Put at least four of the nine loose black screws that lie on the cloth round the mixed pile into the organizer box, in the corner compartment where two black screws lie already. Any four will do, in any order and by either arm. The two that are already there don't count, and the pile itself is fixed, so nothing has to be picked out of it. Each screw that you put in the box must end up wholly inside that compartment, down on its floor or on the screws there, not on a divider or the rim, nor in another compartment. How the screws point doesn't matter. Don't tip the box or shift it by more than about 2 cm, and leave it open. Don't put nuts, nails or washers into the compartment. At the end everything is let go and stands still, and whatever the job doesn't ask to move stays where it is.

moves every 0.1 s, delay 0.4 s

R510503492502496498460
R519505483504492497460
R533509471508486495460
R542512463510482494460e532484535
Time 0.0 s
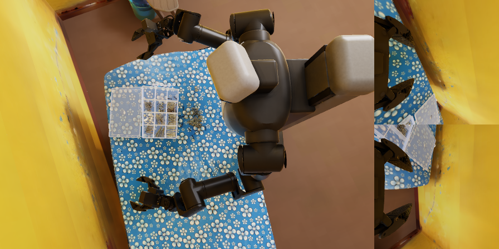C580 R425827404420556480473496596093e559791393 L429831233420557520526502597092e559793249

R548515458510480493461e530481539
R551516458511479492471
R551516455511479491484
R550514455511479492494
R549513454511479492500
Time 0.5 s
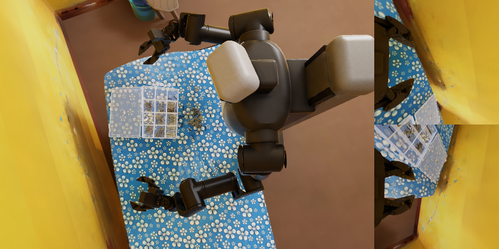C580 R439830392429564471453488588040e567787401 L429831233420557520526502597092e559793249

R550514454510479492500
R549513453510478493500
R550514454510478492500
R548513454510479493500
R545513455510479493500
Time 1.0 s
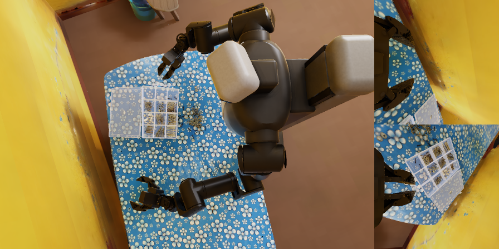C580 R466838368455581464421482559018e572779415 L429831233420557520526502597092e559793249

R535517459507482494500
R523520466505486496500
R513522479503493498500
R504519485
R500511494
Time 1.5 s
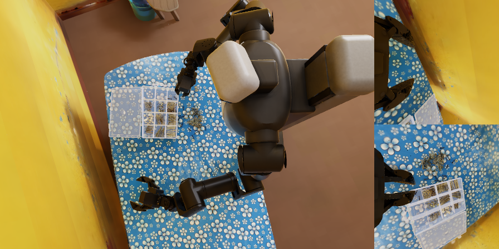C580 R489846347479592467404486525018e561778421 L429831233420557520526502597092e559793249

R501504498
hold
hold
hold
hold
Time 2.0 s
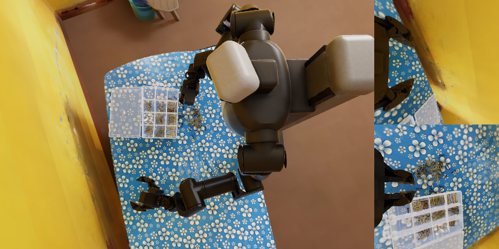C580 R492854340482593469403488518018e556781417 L429831233420557520526502597092e559793249

R496506497
R493512494
R494513494
R496512496
R498508497
R498504498
R498501499500500500483
R499500499500500500483
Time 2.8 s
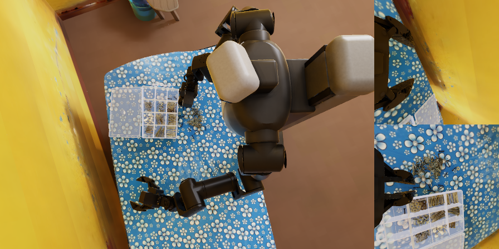C580 R490859338482593468402488518018e556783415 L429831233420557520526502597092e559793249

R500500499500500500489
hold
hold
hold
R501493502
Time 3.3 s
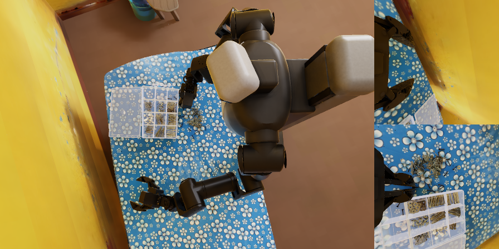C580 R490860338482593469403488519005e555783415 L429831233420557520526502597092e559793249

R502486505
R504475508
R506468511
R504479506
R501493501
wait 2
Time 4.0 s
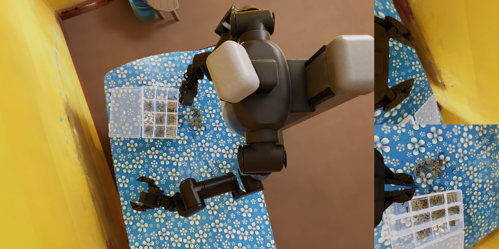C580 R491851341482593469403488519005e555781417 L429831233420557520526502597092e559793249

hold
R492499506500493498496
R483498512500487496496
R465495524501481496496
R459494527501476494496
R459506528502482496496
R468517521502489498496
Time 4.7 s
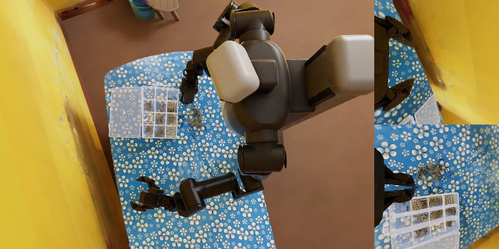C580 R490849342490594466401492508005e550778421 L429831233420557520526502597092e559793249

R487522511501495498496
R495520503
R501512499500500499514
R501505499500500500507
hold
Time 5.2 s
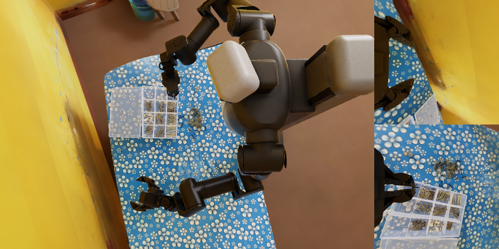C580 R476854352507594467402499479005e537773426 L429831233420557520526502597092e559793249

hold
hold
hold
R500488499
R501475499
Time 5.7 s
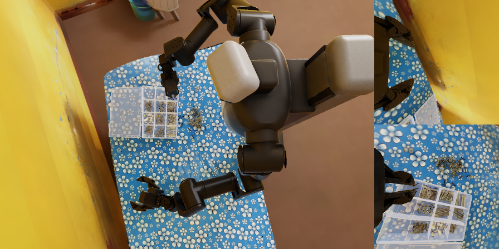C580 R476857352507594467402500479012e536773425 L429831233420557520526502597092e559793249

R508473481502491501500
R515478462504483502500
R524488444503480503500
R526496440503480503500
R529500440504479502500
R527501443504480502500
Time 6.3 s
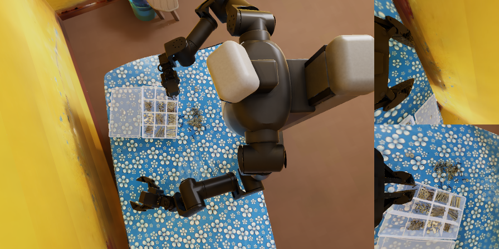C580 R480848345510595471405500468012e532774422 L429831233420557520526502597092e559793249

R523505453503483502500
R519508461503485501500
R512513476503491501500e484500478
R507515486501496501500e489498488
R502510497
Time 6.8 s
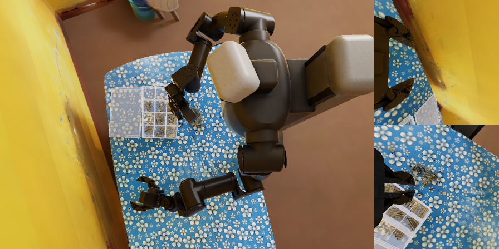C580 R492848317513597481422499438012e522781405 L429831233420557520526502597092e559793249

R501503499
hold
hold
hold
hold
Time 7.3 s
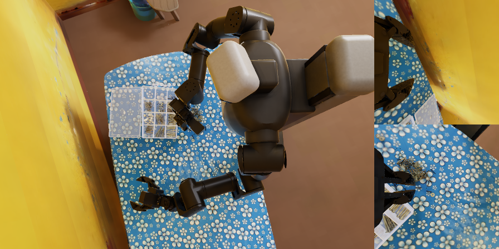C580 R496853310514598485427500432012e518782397 L429831233420557520526502597092e559793249

R502508498500496500506
R504516496500492500506
R503517498501495500500
R501513499
R501508499
R502506500
R502503500500500499483
R501501500500500499483
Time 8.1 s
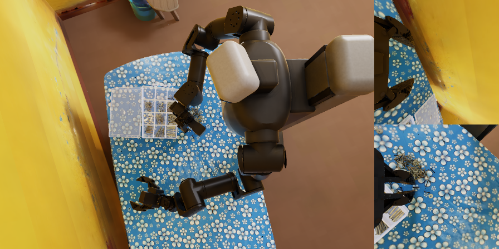C580 R497859309515598486432500427016e517782396 L429831233420557520526502597092e559793249

R500500500500500500490
hold
hold
hold
R499492501
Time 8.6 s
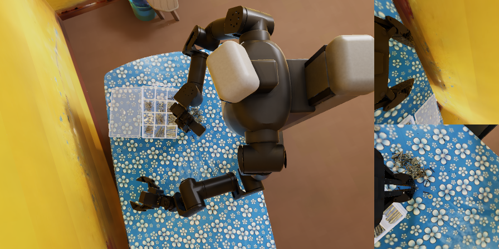C580 R497860308515598486432500427005e517782395 L429831233420557520526502597092e559793249

R498485502
R494475504
R492467506
R494478503e488491507
R496493501e492494504
R499500502
hold
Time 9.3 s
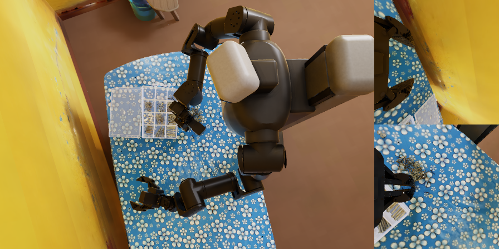C580 R497851310516598486432501427005e516781397 L429831233420557520526502597092e559793249

hold
R496500513499500499496
R493499525
R485498543498501498496
R484497552497501497496
R478497562498503497496
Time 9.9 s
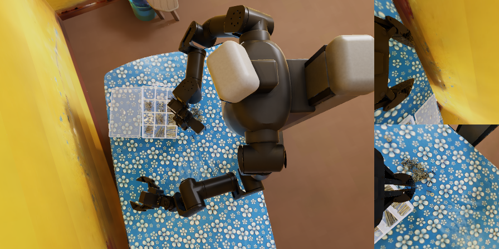C580 R496849311516598485433500426005e514778402 L429831233420557520526502597092e559793249

R479496561497502497496
R473497559497502497496
R469499557498502497496
R470509542499502498496
R474520528499502499496
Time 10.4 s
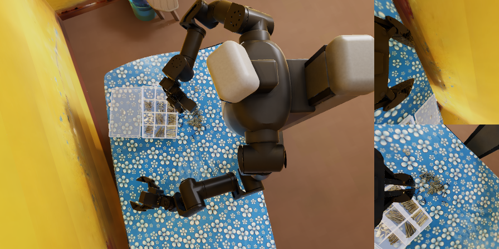C580 R489848334521596481432500426005e518770418 L429831233420557520526502597092e559793249

R487523512
R495521504
R500513499500500500514
R501506500500501500507
R500502500500501500505
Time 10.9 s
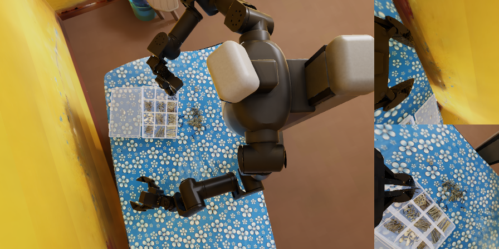C580 R477853355524594476431500428005e519762427 L429831233420557520526502597092e559793249

hold
hold
hold
R500488499
R501476498
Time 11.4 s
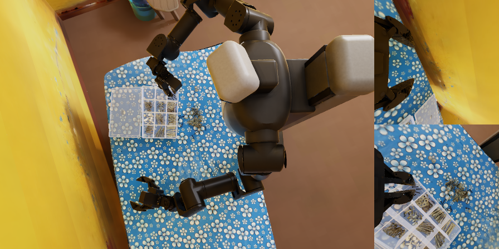C580 R477856355524594476431500428011e518763426 L429831233420557520526502597092e559793249

R508474480500503500506
R515479462500506500506
R526489445498506500505
R529497440499507500500
R532500439499507499500
R532499438498506499500
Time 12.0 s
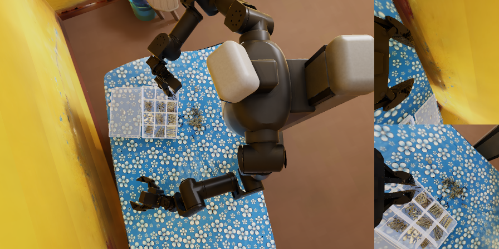C580 R479848348523594476426501433015e519765425 L429831233420557520526502597092e559793249

R530501442499506499500
R529501443499506499500e507528456
R526505452499505500500e509523460
R523510460499505499500
R515514475
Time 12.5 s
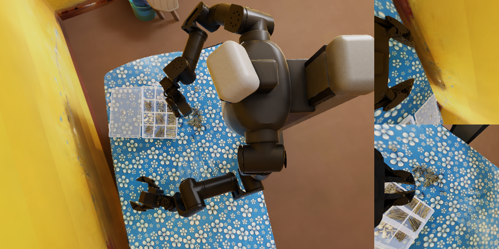C580 R491847319518594472417500445016e520776411 L429831233420557520526502597092e559793249

R510515484
R504510495
R502503498
hold
hold
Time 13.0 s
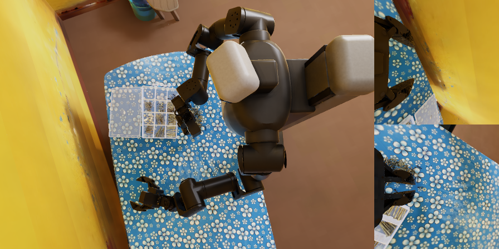C580 R500852302517594470413500451016e522784396 L429831233420557520526502597092e559793249

R503508496500501500500
R505516493
R507517494
R505514496
R503508497
R503505498
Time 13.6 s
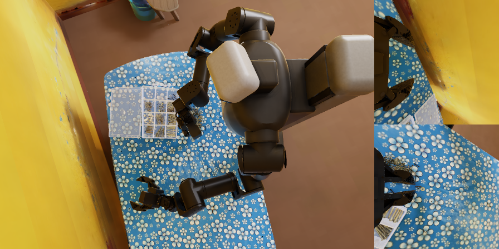C580 R501856300516594470413499451016e523785394 L429831233420557520526502597092e559793249

R502502499500501500483
R501501499500501500483
R501500499500500500490
hold
hold
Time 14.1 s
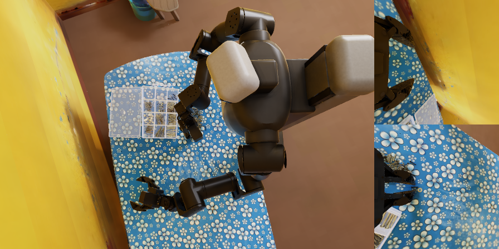C580 R502860299516594470412500452011e524786393 L429831233420557520526502597092e559793249

hold
R499493502
R498486504
R494475508
R492468511
R493479506
R496493502
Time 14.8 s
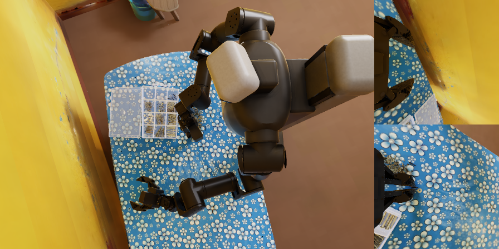C580 R502857299517594470412500452005e524786393 L429831233420557520526502597092e559793249

R500500502
hold
hold
hold
hold
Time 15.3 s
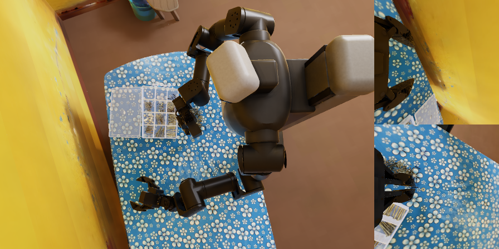C580 R500849302516594470412500452005e522784397 L429831233420557520526502597092e559793249

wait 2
R496500511
R492499522
R486498538
R483497547
R478498555
R478497557
R477497558
R477497558
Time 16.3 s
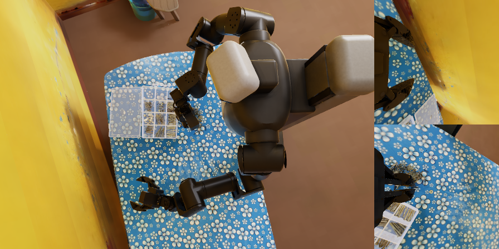C580 R496849316517594470413500451005e524780408 L429831233420557520526502597092e559793249

R472498553
R467499549
R469509534
R474520522
R488523509
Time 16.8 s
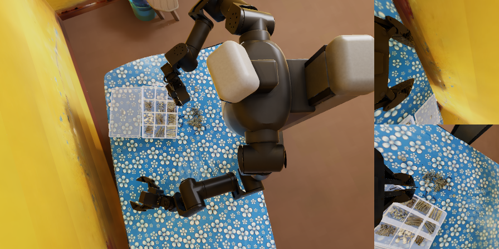C580 R486847344517594470413500451005e527769426 L429831233420557520526502597092e559793249

R496520502
R500512499500500500514
R500505499500500500507
R500502498
R500501498e503504497
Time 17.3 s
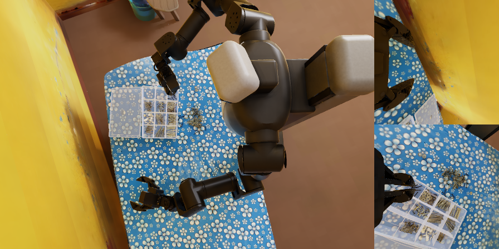C580 R476855354516594470412500452005e526766429 L429831233420557520526502597092e559793249

hold
hold
hold
hold
hold
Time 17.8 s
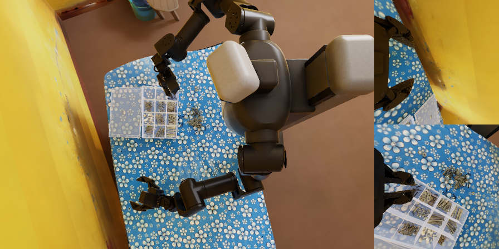C580 R476856354516594470412500452011e527767428 L429831233420557520526502597092e559793249

hold
hold
hold
hold
R501489500
R501478499
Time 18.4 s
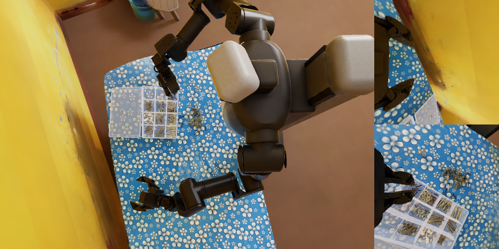C580 R476856354516594470412500452011e528768428 L429831233420557520526502597092e559793249

R506476484497513500500
R512479470495525500500
R525489456494528499500
R527497449493529499500
R528501447493528499500
R526501451494527499500
R521505458494523499500
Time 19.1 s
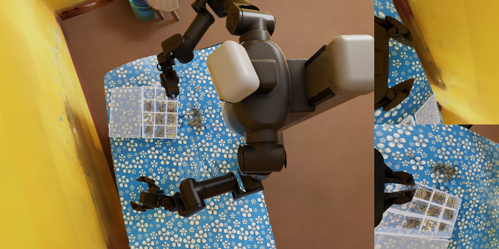C580 R479847345505593463402498481011e534771425 L429831233420557520526502597092e559793249

R516511464495519499500
R508514478497512499500
R504514486498506499500e518509479
R500509496500503499500
R502503498
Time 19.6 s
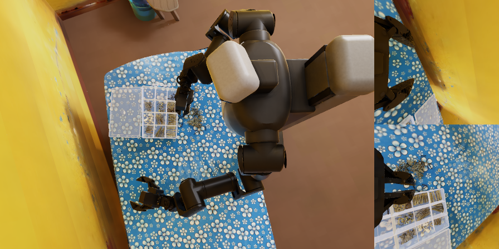C580 R488850323486589456404498528011e547785410 L429831233420557520526502597092e559793249

hold
hold
hold
hold
R499508496500497500500
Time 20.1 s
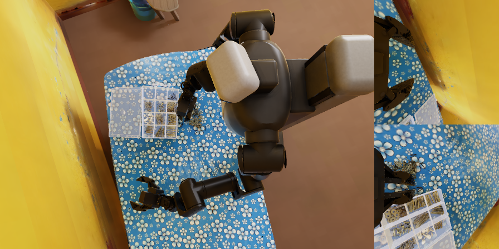C580 R489853319485588456406500533011e553789402 L429831233420557520526502597092e559793249

R497515491500494500500
R498516492500496500500
R498512494
R500508497
R500505498
R500502499500501500489
R500501499500501500489
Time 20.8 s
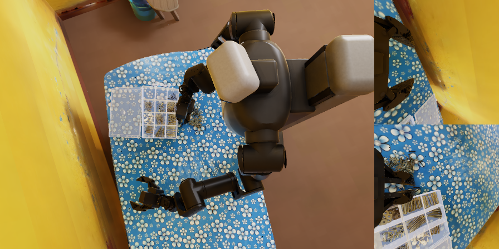C580 R488859316487588455404500528011e551789401 L429831233420557520526502597092e559793249

R500500500500500500494
hold
hold
hold
R501494504
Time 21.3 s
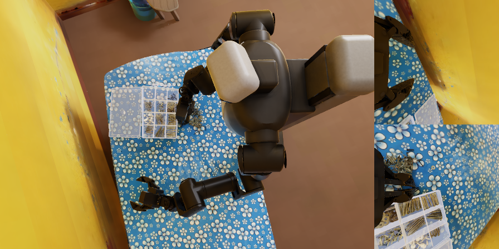C580 R488860315487588455404500528005e551789401 L429831233420557520526502597092e559793249

R502487507
R503477512
R504470515
R502480509
R499492502
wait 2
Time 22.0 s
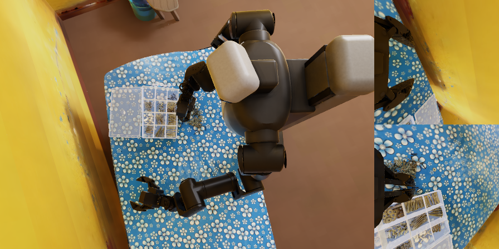C580 R490852320487589455404501528005e551788404 L429831233420557520526502597092e559793249

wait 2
R497498513502495500496
R495497526503489500496
R489495545505482501496
R487494558506477501496
R476495564508476502496
R471496563508476501496
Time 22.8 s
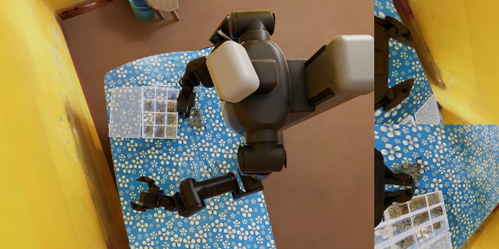C580 R490850325491589455402500520005e547783412 L429831233420557520526502597092e559793249

R469506547506481501496
R469516535505488501496
R484521516502494500496
R493522506
R501514499500500500514
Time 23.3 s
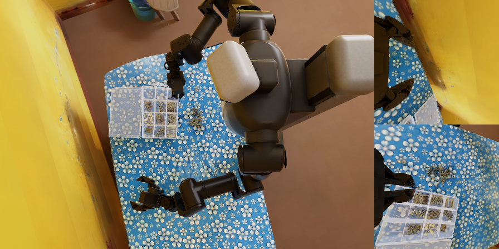C580 R480848352507593465403499477005e537770429 L429831233420557520526502597092e559793249

R501506499500501500507
R501502499
R501501498
hold
hold
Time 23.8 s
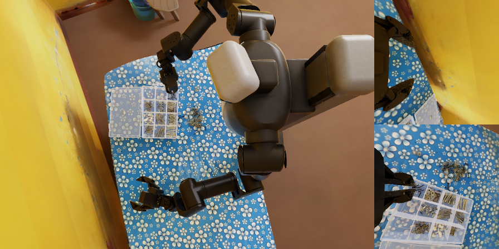C580 R476856357509594467404499472012e533768429 L429831233420557520526502597092e559793249

hold
R500490500
R500479500
R497466507500499500540
R495459513500499500540
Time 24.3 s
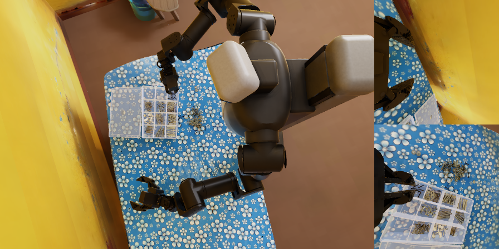C580 R476856356509594467404499472012e534768430 L429831233420557520526502597092e559793249

R491463521501500501540
R491470524501500501540
R492479522500500501540
R493484519500500501531
R497492511501500500518
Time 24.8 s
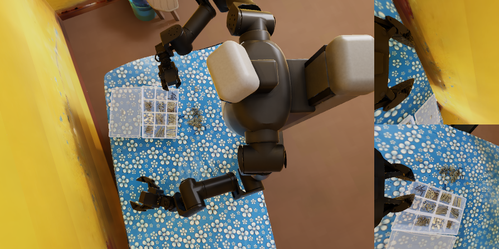C580 R476842359510594467404500472044e534763434 L429831233420557520526502597092e559793249

R499498504501500500507
hold
hold
hold
hold
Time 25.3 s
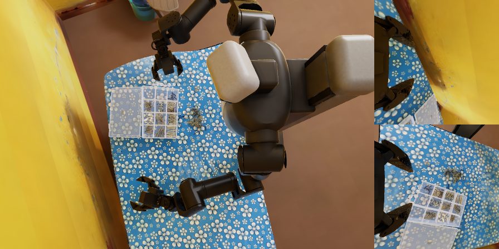C580 R473834368509594467404500472092e534757439 L429831233420557520526502597092e559793249

hold
hold
hold
hold
hold
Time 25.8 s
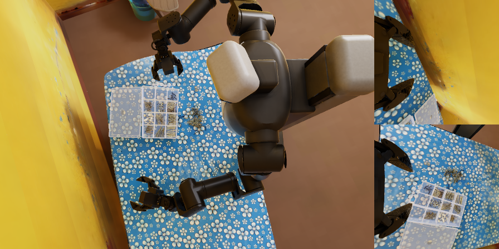C580 R473834368509594467404500472092e534757439 L429831233420557520526502597092e559793249

hold
hold
hold
hold
hold
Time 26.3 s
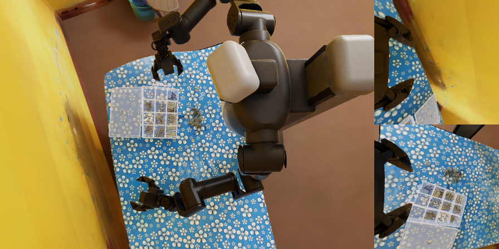C580 R473834368509594467404500472092e534757439 L429831233420557520526502597092e559793249

done
